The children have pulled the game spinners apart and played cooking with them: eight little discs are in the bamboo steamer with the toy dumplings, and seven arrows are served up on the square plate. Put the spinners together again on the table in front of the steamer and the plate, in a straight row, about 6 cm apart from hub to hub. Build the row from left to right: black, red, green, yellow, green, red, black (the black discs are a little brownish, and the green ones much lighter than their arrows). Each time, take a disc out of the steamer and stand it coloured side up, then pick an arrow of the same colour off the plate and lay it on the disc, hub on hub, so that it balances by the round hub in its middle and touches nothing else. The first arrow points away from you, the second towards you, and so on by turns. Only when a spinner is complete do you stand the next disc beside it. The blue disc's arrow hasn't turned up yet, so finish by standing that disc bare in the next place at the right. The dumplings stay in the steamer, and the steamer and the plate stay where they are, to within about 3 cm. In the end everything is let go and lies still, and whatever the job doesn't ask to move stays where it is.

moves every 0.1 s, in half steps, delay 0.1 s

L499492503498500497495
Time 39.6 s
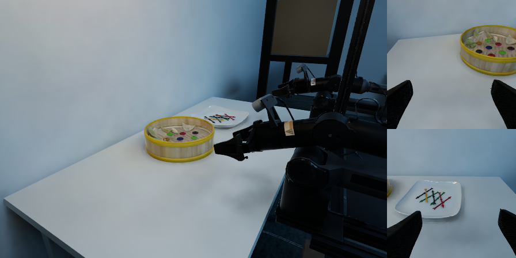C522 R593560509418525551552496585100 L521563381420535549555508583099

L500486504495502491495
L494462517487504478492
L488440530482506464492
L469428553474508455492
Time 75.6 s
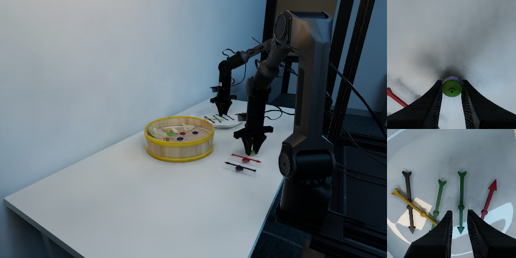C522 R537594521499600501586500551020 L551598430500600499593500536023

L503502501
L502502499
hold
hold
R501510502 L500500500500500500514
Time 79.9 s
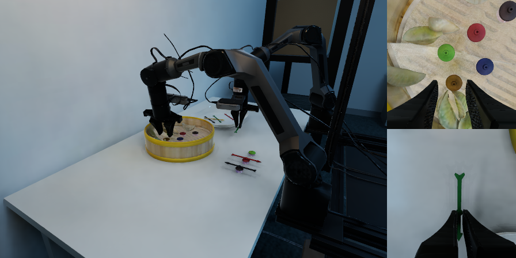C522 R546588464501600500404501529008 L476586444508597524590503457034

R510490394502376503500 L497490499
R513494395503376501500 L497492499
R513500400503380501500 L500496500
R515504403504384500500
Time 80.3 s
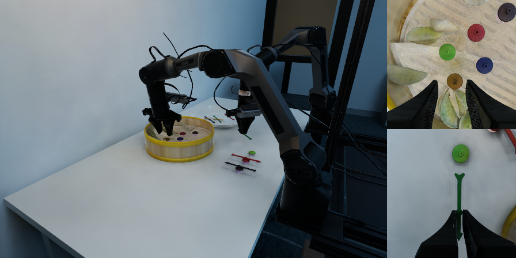C522 R547587444498600500411498454008 L475585444509596525590503457034

R515518419504402500500
R514532434504418500500
R511530459502446499500
R502522476501468502500
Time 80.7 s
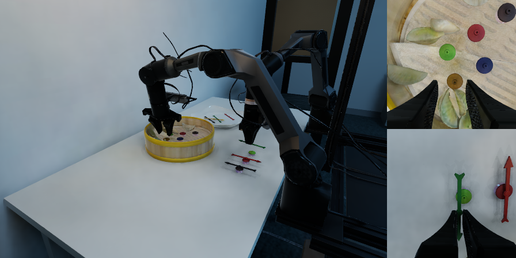C522 R550591433500600501440501420008 L475585444509596526590503457034

R496508486499484503500
R497500490501492502500
R500498496
R500496496
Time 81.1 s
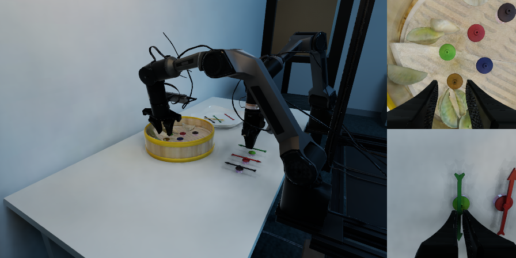C522 R550593432500600500447500415008 L475585444509596526590503457034

R499496494
R499496494
R500496496
hold
hold
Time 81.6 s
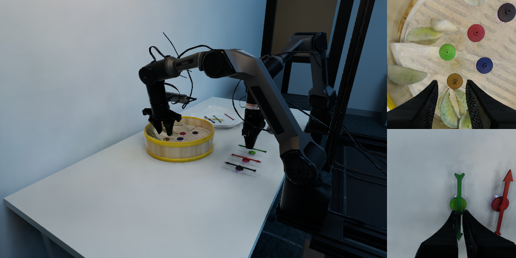C522 R550593431499600500448500415008 L475585444509596526590503457034

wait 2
R501506502 L503510501499502498500
R504512500 L504520502496502498500
R504514500 L505532501495502496500
R504514500 L505544501495500496500
R504512502 L504540502
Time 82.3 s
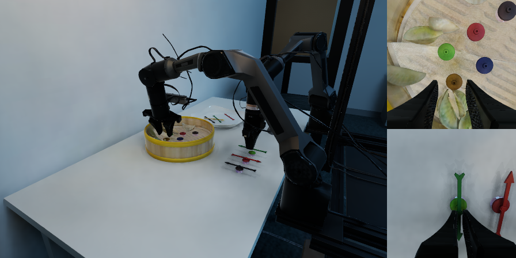C522 R550594431500600501449500414008 L476587443511596524590501457034

R501510502 L503532501
R501508502 L502522503
R503506501 L502516503
R501506502 L502514503
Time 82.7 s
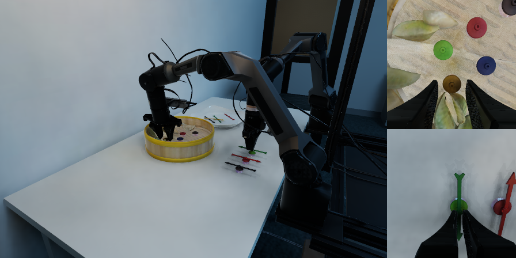C522 R550594431500600501449501414008 L476589443511597524590500457034

R501506502 L502514503
R501504502 L502514503
L502512503
L501506502
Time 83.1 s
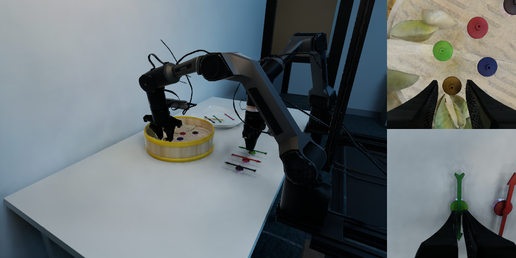C522 R551595431500600501449500414008 L476591443511597523590500457034

hold
hold
hold
R500500500500500500514 L500498500500500500495
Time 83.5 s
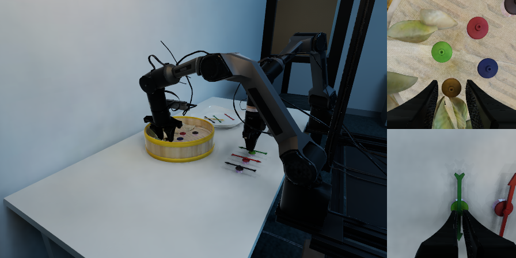C522 R551595431500600501449500414008 L477591444512597523590499457034

R500500500500500500513 L500498500500500500495
R500500500500500500508 L500500500500500500492
L500500500500500500492
L500500500500500500492
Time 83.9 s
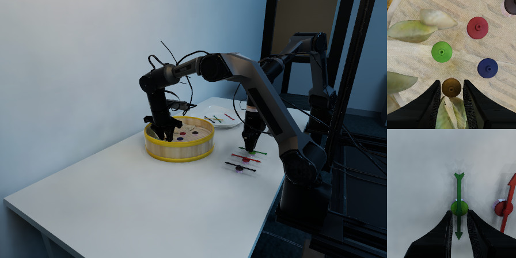C522 R551595431500600501449500414020 L477591444512597523590499457025

L500500500500500500495
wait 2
R500484500 L500500500500500500507
R500468500
R498454508498508501500
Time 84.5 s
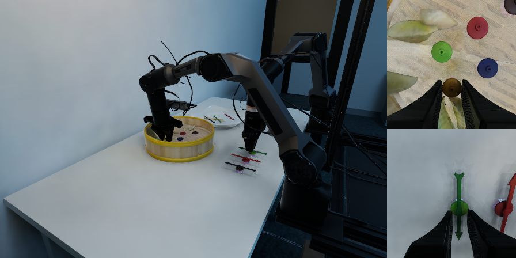C522 R551595431500600501449501414020 L477591444512597523590499457023

R494442517498516501500
R487452545498544501500
R478466573497572499500
R471478601497598499500 L498482501503500501500
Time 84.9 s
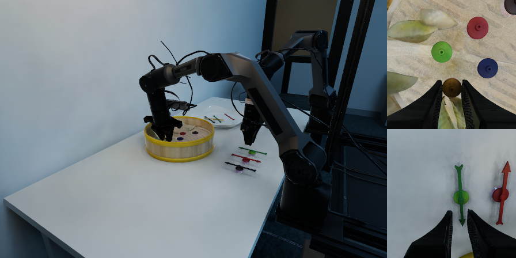C522 R548589436499600500434499425020 L477591444512597523590499457023

R472486614497612499500 L498464501505500504500
R470488619497618499500 L505440501506498506500
R467488619497622499500 L511414503508496507500
R466488617497622502500 L551420500504492502500
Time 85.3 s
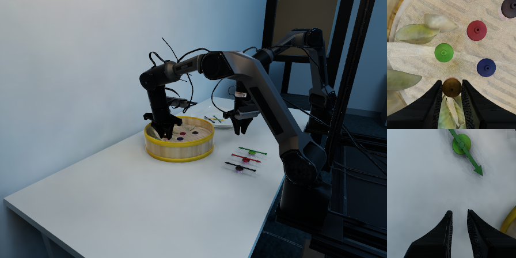C522 R543589456500600501402501480020 L476585444508596526590504457023

R466488617497622502500 L593438497500488496500
R466488617497620502500 L640466497494484490500
R465488618497620502500 L661482498492480491500
R465490618497620502500 L669490501496480493500
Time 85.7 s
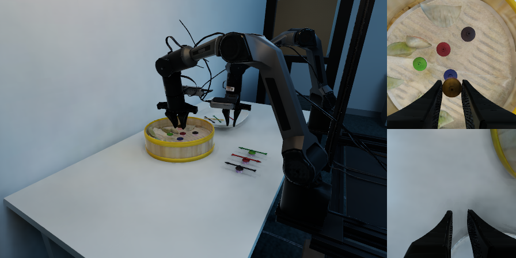C522 R537588476499600500411499546020 L497578444512597523593498463023

R466492617497620499500 L671492500499480498500
R469494618497618499500 L671498500501482502500
R468492616497618499500 L671504500504484502500
R471498612497610499500 L667528500504488502500
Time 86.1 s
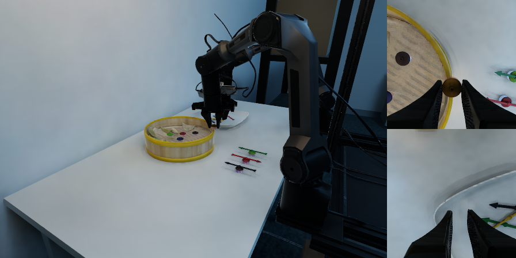C522 R532588493499600501452499588020 L523578444512597522595496470023

R472502607497604499500 L664550499504490502500
R479518584497582499500 L643568500503492505500
R486530564497564499500 L624574502505494504500
R493528536497538499500 L579564505505496504500
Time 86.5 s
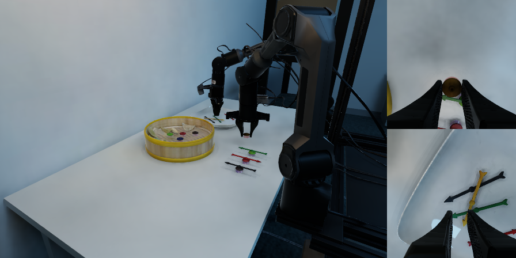C522 R527591511500600501509499600020 L554589443509597523596497472023

R494520517498520501500 L547560505504496502500
R492506507499508503500 L520544502
R490498503500504504500 L504530500
R493494504 L500514500
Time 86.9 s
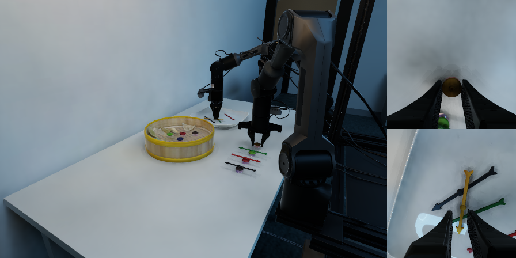C522 R528594512501600500515499599020 L560596443508597524596499473023

R493494504 L500508500
R493494504
R495494503
R495494503
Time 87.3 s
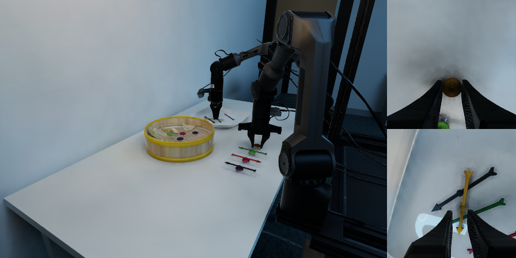C522 R528594512501600500516499599020 L560597443507597524596500473023

R495496503
R497496502
R496496500
hold
hold
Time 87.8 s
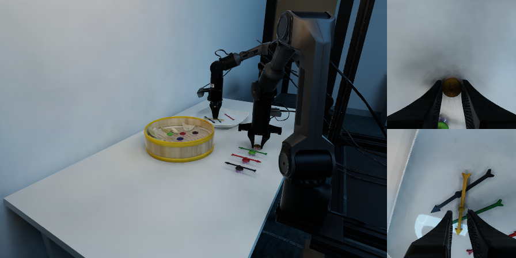C522 R527594513500600501517499599020 L560598443507597524596499474023

hold
hold
R504508502 L500500500500500500514
R503518505 L500500500500500500511
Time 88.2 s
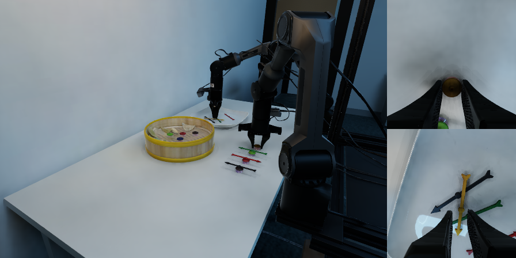C522 R527594513500600501517499599020 L560598443507597524597499474028

R503520505 L500500500500500500505
R506522503
R507518500
R506514499
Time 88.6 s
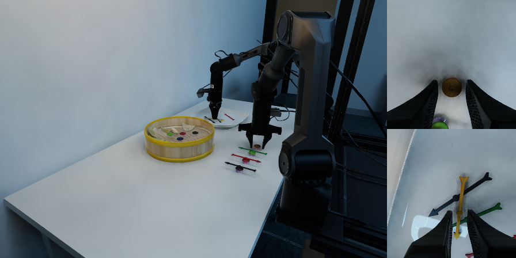C522 R526595514499600501517499599020 L560598443507597524597499474034

R506512499
R506510499
R506510499
R506510499
R504508500
R504506500
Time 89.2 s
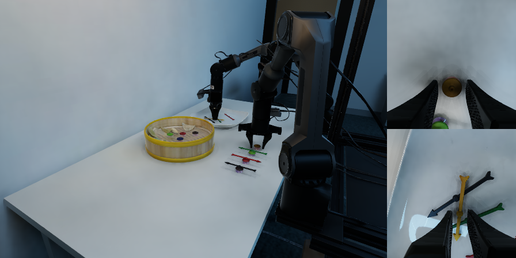C522 R527597514500600501517499599020 L560598443507597524597499474034

hold
hold
hold
hold
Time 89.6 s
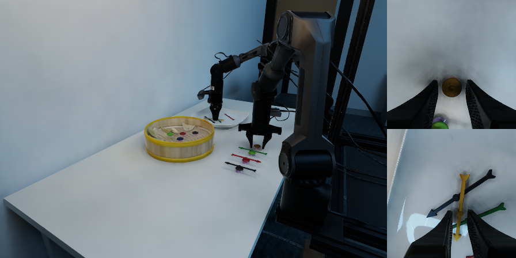C522 R527597514500600501517499598020 L560598443507597524597499474034

R498498501500500500495 L500482500
R498498501500500500495 L500466500
R498498501500500500492 L491434501500498500500
R500498500500500500493 L482404506500496500500
R500482500499500503494 L438396513498482501500
